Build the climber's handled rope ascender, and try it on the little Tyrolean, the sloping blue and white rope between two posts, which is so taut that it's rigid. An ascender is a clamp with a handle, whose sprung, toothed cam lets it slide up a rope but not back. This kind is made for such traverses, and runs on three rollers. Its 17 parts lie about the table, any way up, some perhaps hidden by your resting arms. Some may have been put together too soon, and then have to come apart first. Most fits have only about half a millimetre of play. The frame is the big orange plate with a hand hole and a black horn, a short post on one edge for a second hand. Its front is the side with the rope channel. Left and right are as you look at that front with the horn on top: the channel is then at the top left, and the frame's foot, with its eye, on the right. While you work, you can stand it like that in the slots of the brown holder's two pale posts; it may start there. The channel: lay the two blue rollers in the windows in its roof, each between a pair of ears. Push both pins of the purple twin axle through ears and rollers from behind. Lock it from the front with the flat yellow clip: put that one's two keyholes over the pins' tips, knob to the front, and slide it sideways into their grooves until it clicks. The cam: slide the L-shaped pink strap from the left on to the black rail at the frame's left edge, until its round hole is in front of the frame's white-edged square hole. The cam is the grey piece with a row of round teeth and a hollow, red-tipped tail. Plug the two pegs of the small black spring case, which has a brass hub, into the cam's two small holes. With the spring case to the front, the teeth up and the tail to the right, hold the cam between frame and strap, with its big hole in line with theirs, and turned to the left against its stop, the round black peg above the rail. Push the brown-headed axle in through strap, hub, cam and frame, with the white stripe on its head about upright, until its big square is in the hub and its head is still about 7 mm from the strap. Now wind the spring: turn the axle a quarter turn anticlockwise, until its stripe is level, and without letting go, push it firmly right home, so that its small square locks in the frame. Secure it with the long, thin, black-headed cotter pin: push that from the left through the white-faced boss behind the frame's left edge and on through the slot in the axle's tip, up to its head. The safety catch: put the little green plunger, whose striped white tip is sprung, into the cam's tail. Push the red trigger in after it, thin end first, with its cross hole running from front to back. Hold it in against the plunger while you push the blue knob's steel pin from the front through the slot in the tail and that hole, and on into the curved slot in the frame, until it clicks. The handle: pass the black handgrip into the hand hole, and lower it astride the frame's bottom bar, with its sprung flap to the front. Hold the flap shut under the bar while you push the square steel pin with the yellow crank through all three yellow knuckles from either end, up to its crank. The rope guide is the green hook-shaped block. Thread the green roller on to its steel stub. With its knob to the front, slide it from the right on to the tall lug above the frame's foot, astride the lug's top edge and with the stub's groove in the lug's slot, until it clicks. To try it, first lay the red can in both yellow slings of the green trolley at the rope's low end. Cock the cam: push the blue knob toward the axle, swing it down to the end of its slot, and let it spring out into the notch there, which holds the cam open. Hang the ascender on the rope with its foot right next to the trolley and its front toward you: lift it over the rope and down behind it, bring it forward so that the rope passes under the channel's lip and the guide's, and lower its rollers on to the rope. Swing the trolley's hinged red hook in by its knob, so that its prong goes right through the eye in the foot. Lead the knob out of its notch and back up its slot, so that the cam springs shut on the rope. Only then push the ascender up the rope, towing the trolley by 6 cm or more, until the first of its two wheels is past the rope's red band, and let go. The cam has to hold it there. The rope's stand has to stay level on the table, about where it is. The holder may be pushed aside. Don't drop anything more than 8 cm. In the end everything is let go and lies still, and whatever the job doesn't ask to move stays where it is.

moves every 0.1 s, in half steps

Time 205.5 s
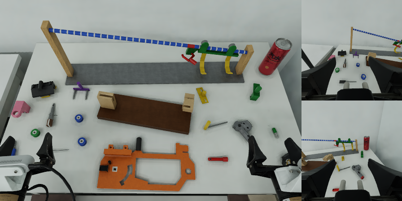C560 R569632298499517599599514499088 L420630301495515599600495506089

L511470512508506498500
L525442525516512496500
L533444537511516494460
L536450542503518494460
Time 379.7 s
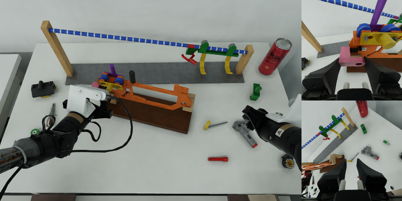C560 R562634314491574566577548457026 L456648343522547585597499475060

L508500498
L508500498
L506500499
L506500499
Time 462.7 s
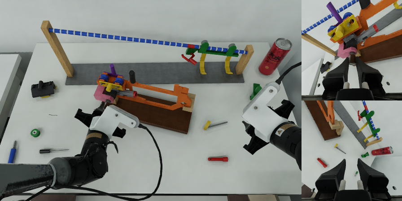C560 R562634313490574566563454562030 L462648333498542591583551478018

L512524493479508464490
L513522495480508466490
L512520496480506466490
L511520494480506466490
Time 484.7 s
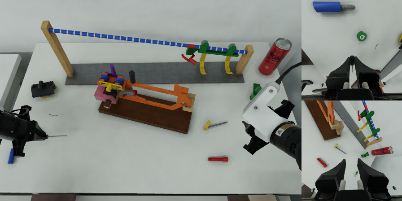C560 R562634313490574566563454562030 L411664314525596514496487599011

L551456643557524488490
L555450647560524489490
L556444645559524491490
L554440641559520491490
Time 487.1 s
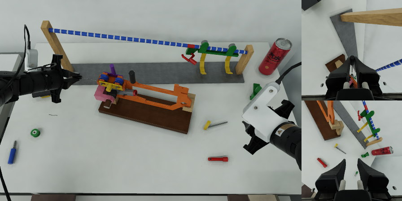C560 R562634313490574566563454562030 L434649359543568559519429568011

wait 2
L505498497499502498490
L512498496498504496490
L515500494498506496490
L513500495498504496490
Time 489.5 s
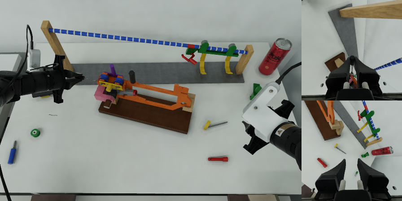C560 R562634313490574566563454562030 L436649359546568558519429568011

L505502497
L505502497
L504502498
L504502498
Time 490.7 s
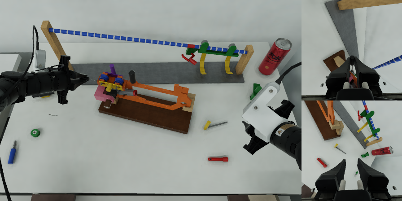C560 R562634313490574566563454562030 L440649358547568557520429567011

L495502498
L495502498
L496502500
L496502500
hold
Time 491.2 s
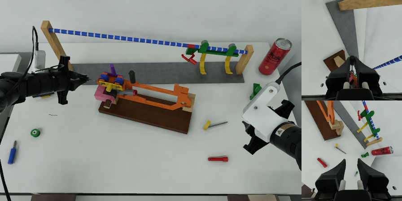C560 R562634313490574566563454562030 L440649358546567558519429568011

hold
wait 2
L504502500
L510504497
L516504496
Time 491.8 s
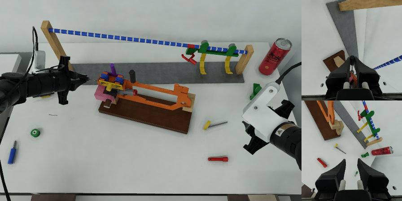C560 R562634313490574566563454562030 L440649358545567558519429568011

L521504493
L524504494
L524504494
L521504493
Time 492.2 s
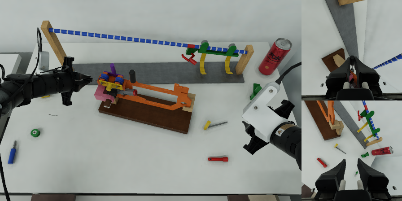C560 R562634313490574566563454562030 L443649357545567559519429568011

L521504493
L521504493
L523504492
L524504494
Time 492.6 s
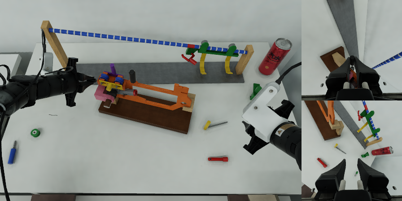C560 R562634313490574566563454562030 L446649356545567559519429568011

L524504494
L521502493
L521502493
L518504495
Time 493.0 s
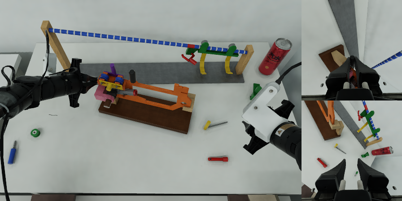C560 R562634313490574566563454562030 L449649355545567559518429568011

L520502494
L518502495
L518500495499504498490
L512500496
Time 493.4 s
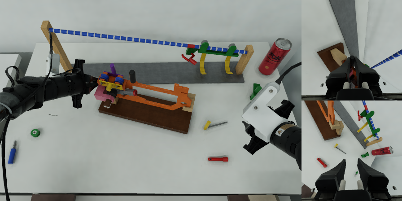C560 R562634313490574566563454562030 L451649355545567559518429568011

L507500496
L507500496
L507500496
L507500496
L507500496
L507500496
L505500497
L506500499
L506500499
L505500497
L505500497
L505500497
L506500499
L506500499
L504500498
L504500498
L504500498
L504500500
L504500500
hold
R521508505492512502500 L500500500
R544518511485526506500 L496500502
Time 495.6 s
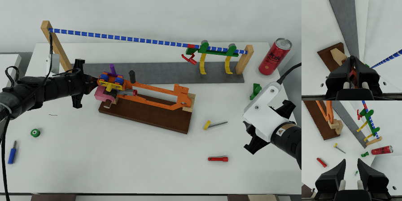C560 R563634313492575565566455560030 L451649354545567558518429568011

R573538518473542512493 L498500501500500500514
R590552520466550518493 L498500501500498500514
R601566515462556522495 L495492482497502499510
R604574508459558526500 L477486469496502500500
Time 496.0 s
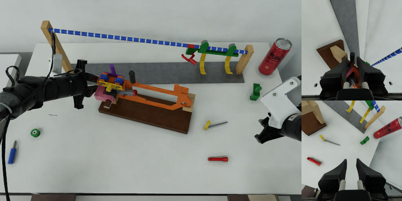C560 R579644317502586551585472545024 L453648353549567556520429568024

R600576497463556529500 L467468468495504496500
R593578487464554530500 L457454475498504492500
R575570479470546529500 L433486463495508512506
R559560475476538527500 L409520451494512535506
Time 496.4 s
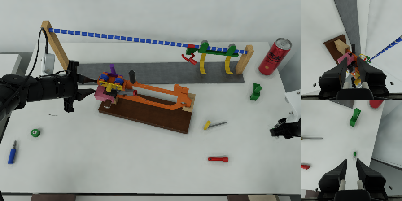C560 R595656316502594533597491520024 L450643345555569548527431568027

R535546477480528522500 L416554422491528555500
R520536478484520517500 L435572399489540565500
R503518485489510513500 L445576387489550569500
R493506488494504510500 L444574389490554571500
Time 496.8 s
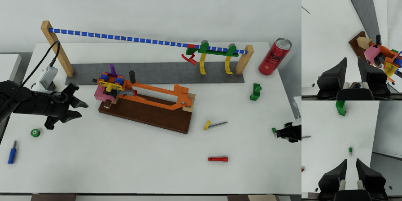C560 R600662314499596527599498510024 L442652327540587529565451558029

R489498492497502506500 L433566400492556570500
R488496490497500506500 L425562409494558571500
R488496490497500506500 L416552422498558569500
R488496490497500506500 L409542435502558569500
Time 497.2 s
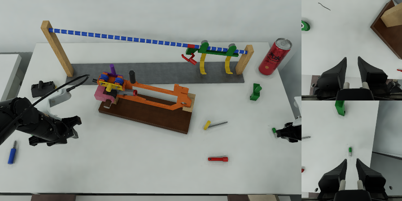C560 R600663314498596526600499509024 L434659309514598512594483530029

R489496492497498506500 L413530455505554561500
R491496496 L420520472507550555500
R495496498 L430514487507544548500
L437510497508538541500
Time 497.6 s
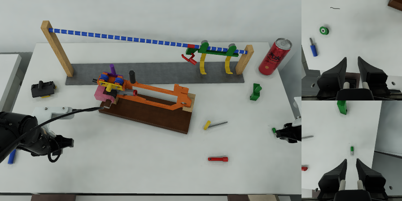C560 R599662313496597525600502509024 L425661302492599511600507505029

L452506507510528531500
L464506512509522522500
L476506515507514514500
L482510517507510510500
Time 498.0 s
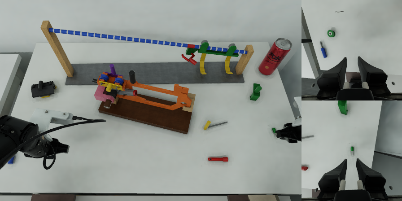C560 R599662313496597525600502510024 L420660301482597514598519493029

L486510516506506508500
L486512516507506505500
L486512516507504505500
L487512518507504505500
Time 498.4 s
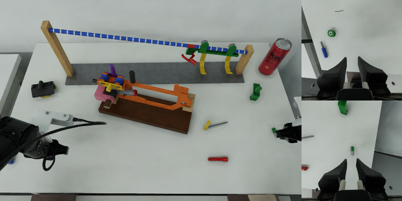C560 R599662313496597525600502510024 L419660301481597515597521491029

L490508519506502503500
L495506516
L498504510
L500504504
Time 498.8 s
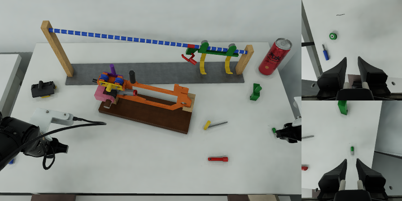C560 R599662313496597525600502510024 L419661303480596517597522491029

hold
hold
hold
hold
R507514512504502495500
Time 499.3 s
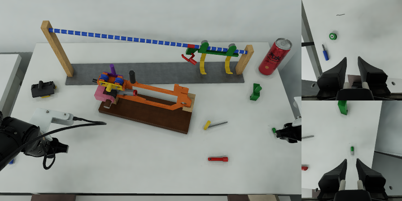C560 R599662313496597525600502510024 L419661303480596517597522491029

R513526525509502491500
R512528523509502491500
R502538512503500496500
R495542503498500501500
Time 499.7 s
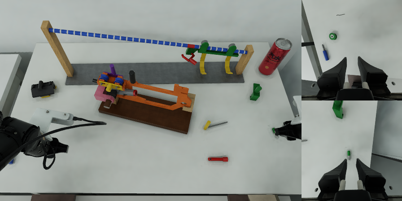C560 R601665317500596530600498508024 L419661303480596517597522491029

R491540500
R493536499496498502500
R493532499496498502500
R492530498
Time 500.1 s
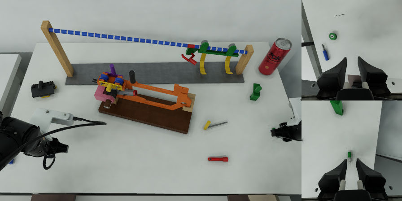C560 R600669318498596529600499508024 L419661303480596517597522491029

R494528497495498503500
R494528497
R493526495
R493520495496498502500
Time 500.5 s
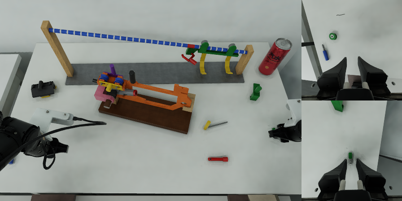C560 R600672318497596527600501509024 L419661303480596517597522491029

R493516495
R494514492
R494512492
R494512494
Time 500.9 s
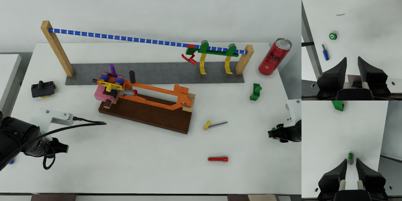C560 R599673318496596527600501509024 L419661303480596517597522491029

R494512494
R494510494
R497506495
R499502498
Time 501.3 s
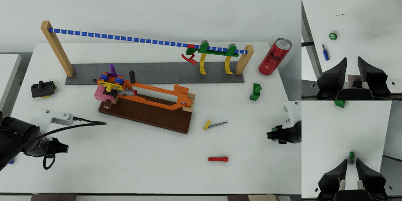C560 R599674317496596526600501509024 L419661303480596517597522491029

hold
hold
R500500500500500500477
R500500500500500500477
